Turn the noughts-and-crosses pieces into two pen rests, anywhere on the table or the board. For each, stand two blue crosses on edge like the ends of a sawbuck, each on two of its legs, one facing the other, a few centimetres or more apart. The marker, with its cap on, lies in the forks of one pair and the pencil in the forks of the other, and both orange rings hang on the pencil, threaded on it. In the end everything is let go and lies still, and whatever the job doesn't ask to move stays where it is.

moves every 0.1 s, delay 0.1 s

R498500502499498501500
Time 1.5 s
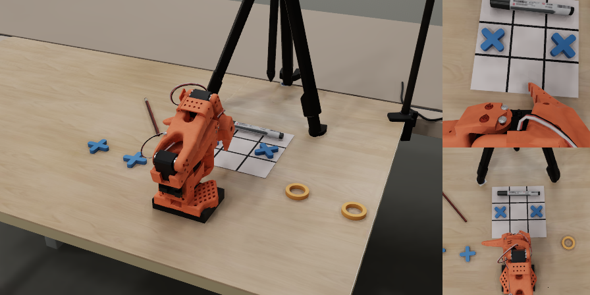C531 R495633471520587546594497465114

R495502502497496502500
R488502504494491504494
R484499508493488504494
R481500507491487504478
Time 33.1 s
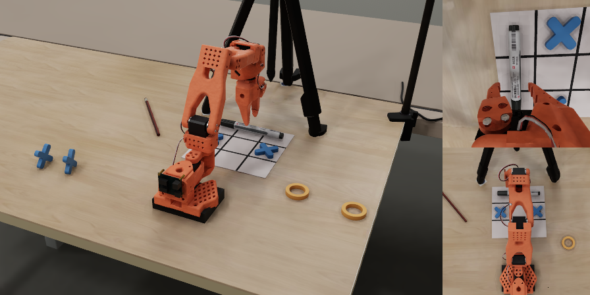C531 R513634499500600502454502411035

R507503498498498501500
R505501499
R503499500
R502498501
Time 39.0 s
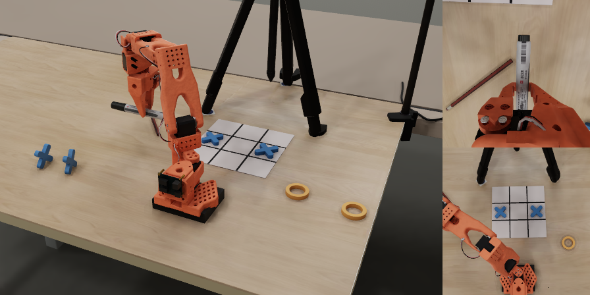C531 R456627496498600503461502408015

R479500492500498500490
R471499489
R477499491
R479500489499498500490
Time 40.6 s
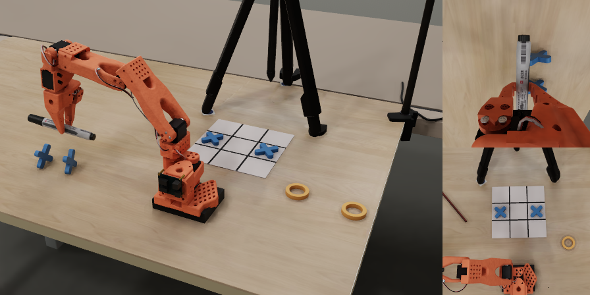C531 R423624473490599505464501407015

R495507490499499498490
R498510494499499497490
R499510495499500497490
R499509495499500497490
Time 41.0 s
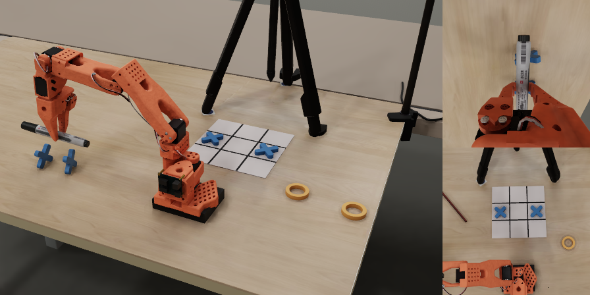C531 R422627470491600504465501406015

R500510495499499496490
R499509497
R498508497499500498490
R499506496
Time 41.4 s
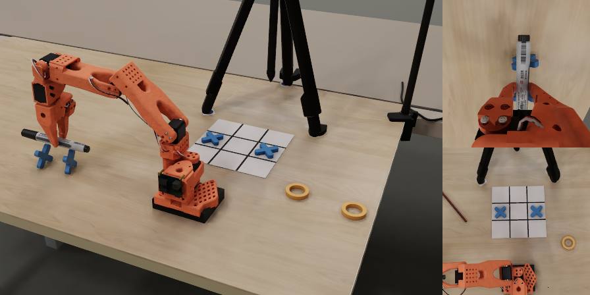C531 R421630469494600503465501406015

R498504497
R499502498
R500501498
R500502498
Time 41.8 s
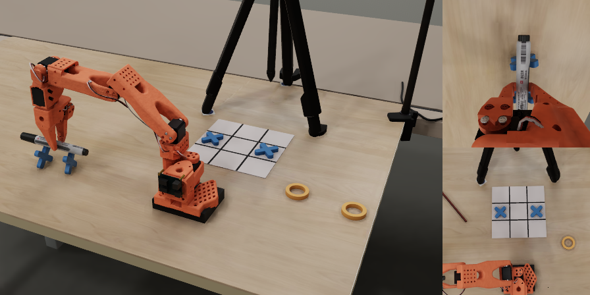C531 R421631469494600503465501406015

R500502498
R500501498
hold
hold
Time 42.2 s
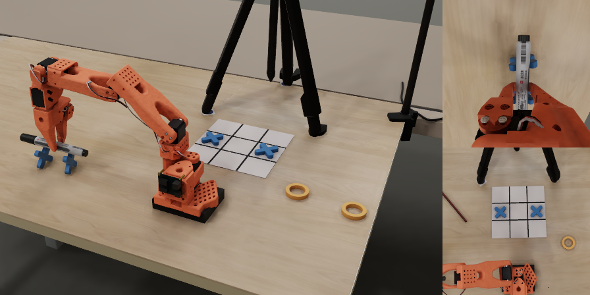C531 R421631469495600503465501406015

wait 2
R501502499
R502504499499500498490
R501504500
R498503501500500501490
R498501501500500501514
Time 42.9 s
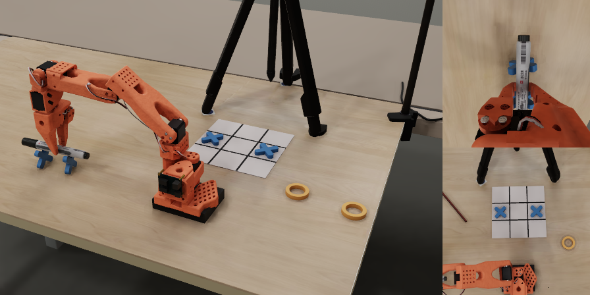C531 R421633468497600502465501406015

R500500500500500500509
R499500499500499501515
R499500497500498501509
R498499496500498501506
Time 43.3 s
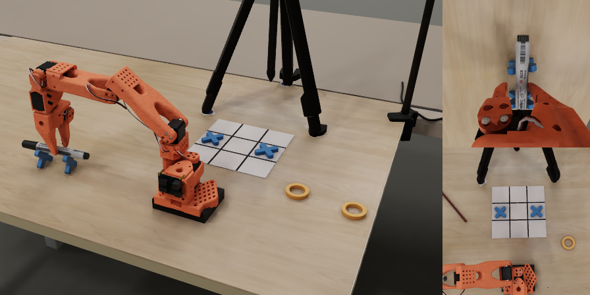C531 R421632468497600502466501406030

R498500497
R499495499
R499490500501499502500
R502483506502497504500
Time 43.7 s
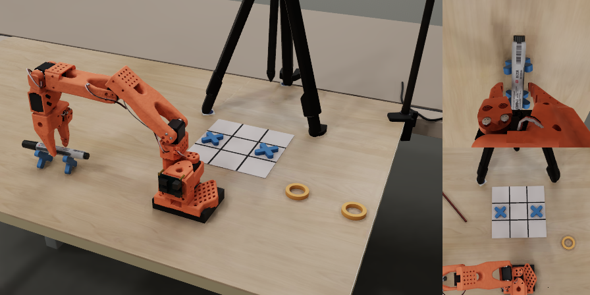C531 R421632467496600502467501406031

R505475511503494506500
R514485521502489501500
R522498529500487496500
R518502523500491496500
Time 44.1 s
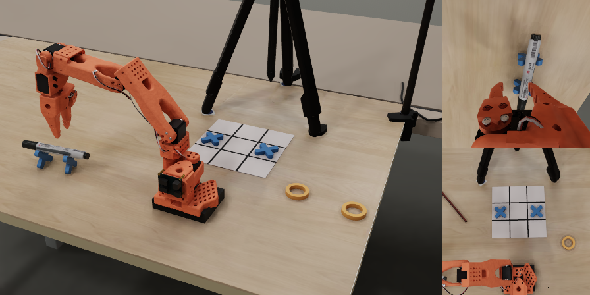C531 R425625474493600504483503402031

R518501521499491497500
R524502524498487495500
R520501521499491497500
R521502518499491498506
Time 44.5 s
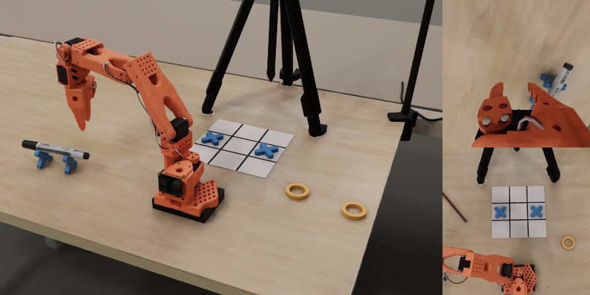C531 R433626482498600502498502400031

R527502521498487498506
R522501517498492498500
R521501515499491500500
R528502517499486500500
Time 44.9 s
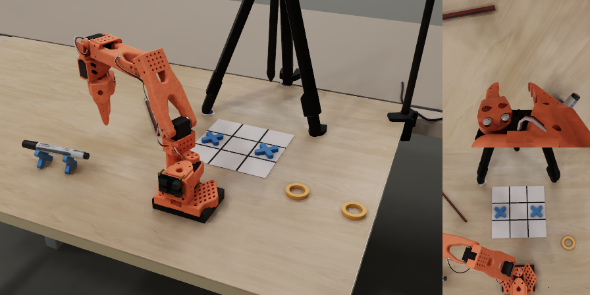C531 R442627488502600498517498402037

R523502513499492500500
R522502511499491500505
R529502513498486500505
R523501510499493500500
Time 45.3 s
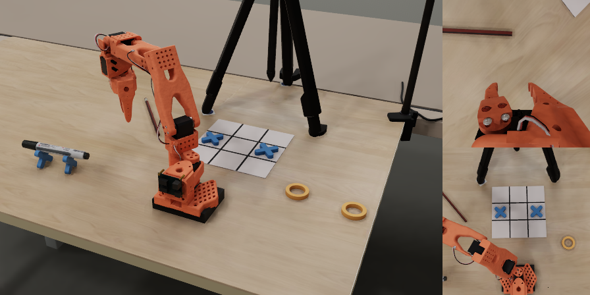C531 R453628493503600495535495406041

R523501508499492501500
R531502509498485501500
R524502507499492501500
R523502504499492501500
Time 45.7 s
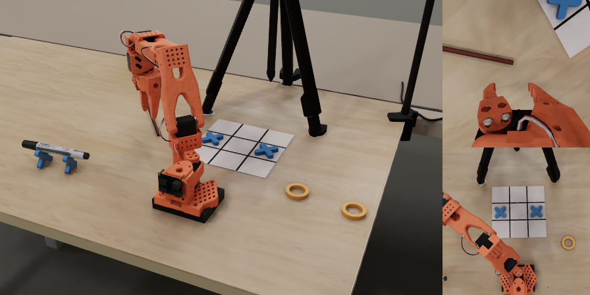C531 R463628495502600493547493412041

R532502504498486502500
R523501504499493501500
R522502501499492502500
R531503500499485503500
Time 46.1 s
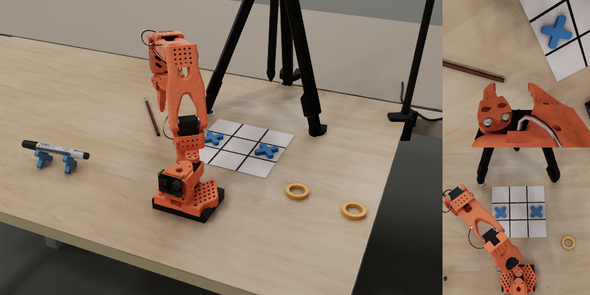C531 R472629496501600491564492424041

R536503498498486503500
R533503496498486503500
R521501497499492502500
R517501496500493502500
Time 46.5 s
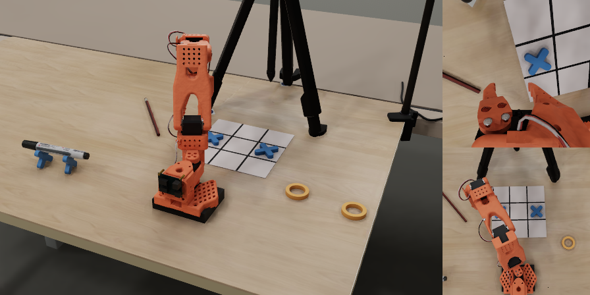C531 R484630494499599488577493437041

R519502495500490503500
R519503495499493502500
R514502496500495502500
R509505497500494502500
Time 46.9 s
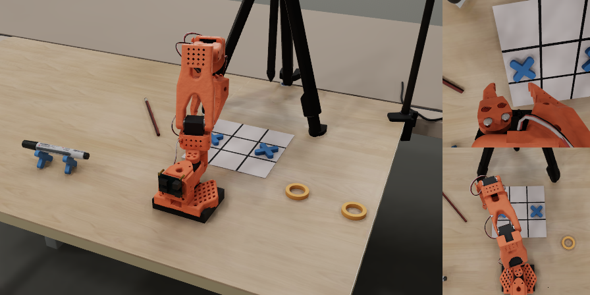C531 R490631492497599486585495447041

R506507498500494501500
R505508498500495501500
R505508498499495501500
R504508497499495501500
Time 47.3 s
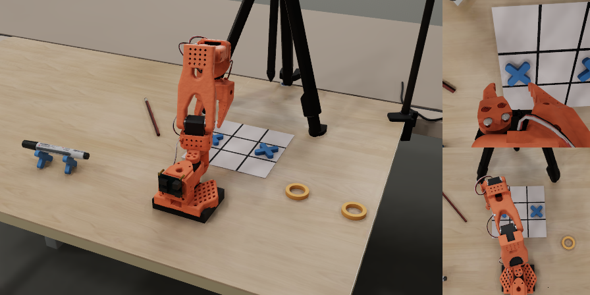C531 R492633492497599487589497455041

R504508498499495501500
R504507498499496501500
R504504499
R503502498
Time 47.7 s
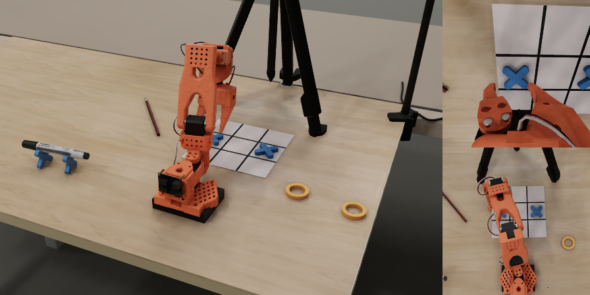C531 R493635492496599487592498460041

R502502498
R501501499
hold
R502501499
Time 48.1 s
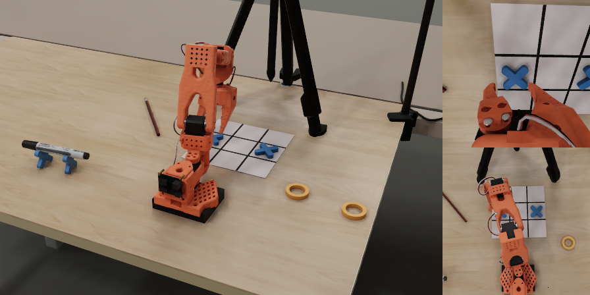C531 R493636491496599487592498460041

hold
hold
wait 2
R500504499
R500508499
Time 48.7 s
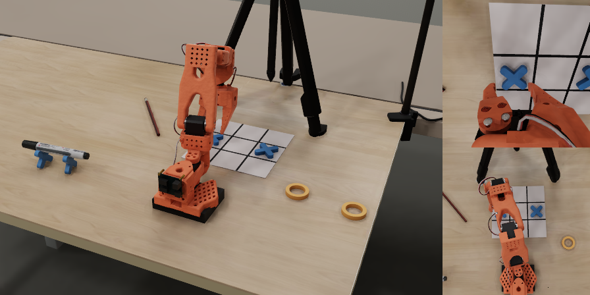C531 R493636491496599487592498460041

R500511499
R500512498
R498507500500499500492
R496502504501498500492
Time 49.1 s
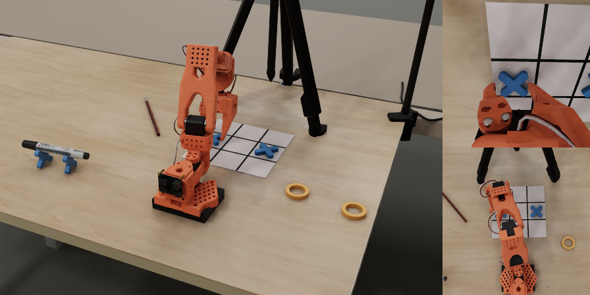C531 R493640491496599487592498460039

R495500503500497500482
R494500500499497500486
R496501499498498500483
R498501500499498500488
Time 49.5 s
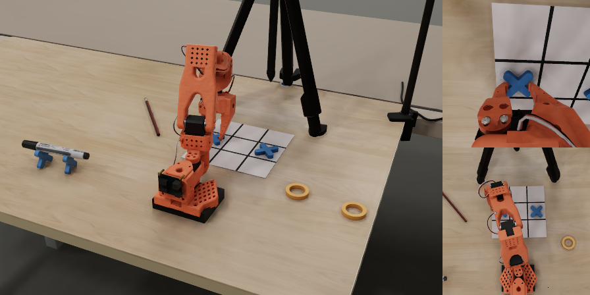C531 R492640492497599488592498462025

R498501500499498500489
R498501499499499500489
R498501499
R498496500
R498491500
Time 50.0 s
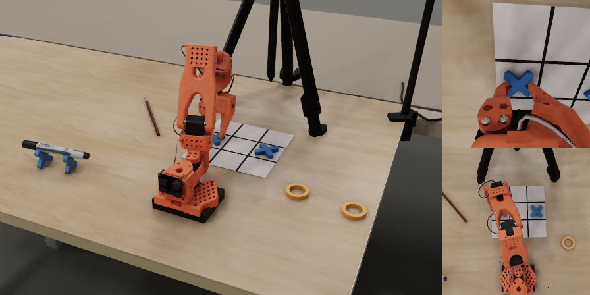C531 R492640492497599488593498463025

R498483500
R500476502
R500483504503500499490
R500494503
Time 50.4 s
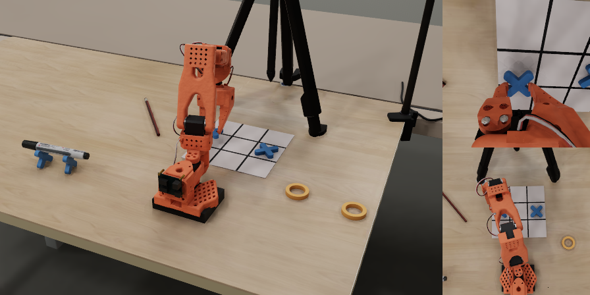C531 R492635491496599484593498463025

R500497502
R500497502
R500497502
R500497502
R500497502
R500498501
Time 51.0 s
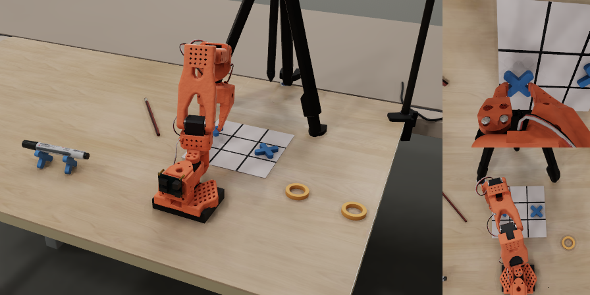C531 R492634491496599485593498463025

hold
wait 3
R503500502502501500490
R506500504505502499490
R514499508510506498490
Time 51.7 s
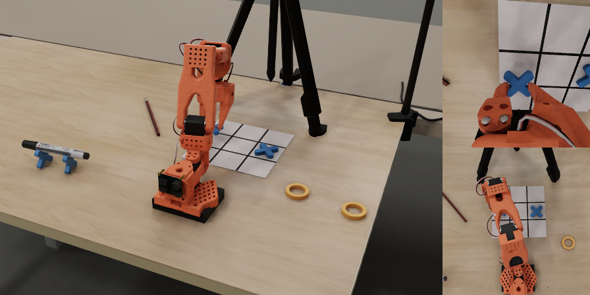C531 R492633492497599488593499463025

R521499510514508497490
R524500505515509496490
R525500501515510495490
R525500497515510495490
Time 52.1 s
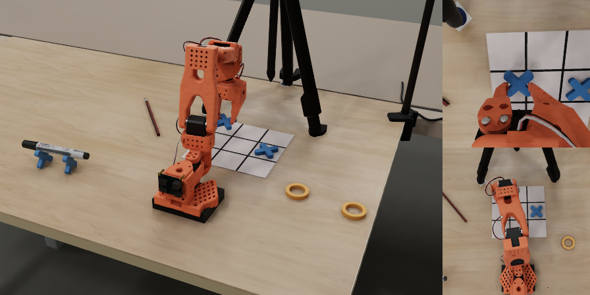C531 R501632496504599513588503452025

R524499495515509494490
R523499492514509493490
R523500491514510493490
R523500490514510492490
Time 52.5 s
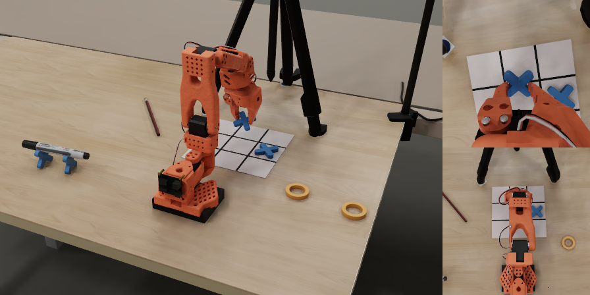C531 R511631494518592534581506442025

R522500488513510491490
R521500487512510491490
R520500486512510490490
R520500485512510489490
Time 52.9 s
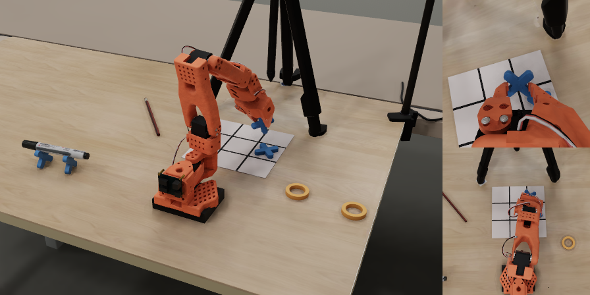C531 R520630490537580548573507432025

R519500484511510489490
R519500483510510488490
R518500482509511488490
R520500484508511488490
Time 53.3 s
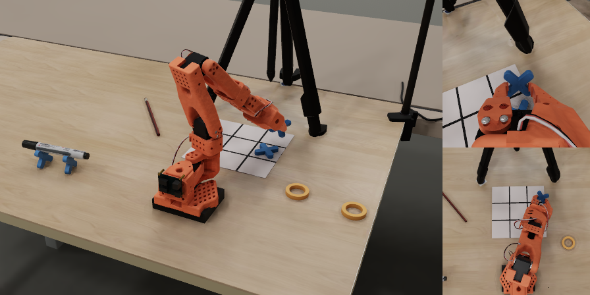C531 R528629484558561554564507424025

R523501486508511487490
R528504489506510489490
R532505493504510490490
R524502496503507493490
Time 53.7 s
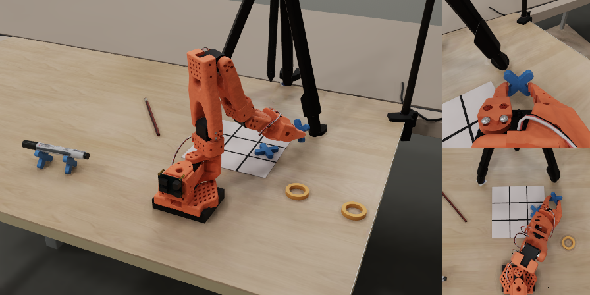C531 R539628481575543551554504416025

R524502500502505495490
R532501504503505493490
R536500505503505492490
R522501502501503496490
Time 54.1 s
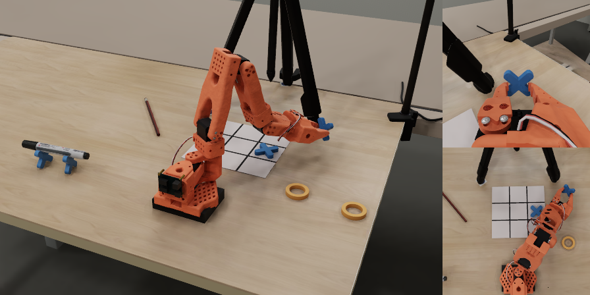C531 R551628483582533547549503413025

R523502502501503496490
R530504504502504494490
R529505502502504494490
R518505500500503497490
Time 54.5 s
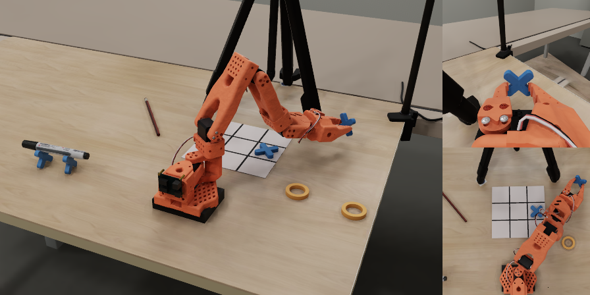C531 R562628485586523546546503411025

R512510499500502497490
R511513499501502495490
R509515498501502495490
R508510498501502495490
